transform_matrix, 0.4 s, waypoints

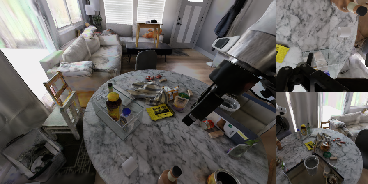R 483 139 277, 19 30 -94, -18 95 26, 88. Camera 431 387 515, 59 -52 -62, -63 -78 5
matrix: -0.964 -0.181 0.193 0.483 -0.119 0.948 0.295 0.139 -0.236 0.262 -0.936 0.277; gripper: 0.088

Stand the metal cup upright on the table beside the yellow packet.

matrix: -0.964 -0.181 0.193 0.479 -0.119 0.948 0.295 0.090 -0.236 0.262 -0.936 0.269; gripper: 0.080
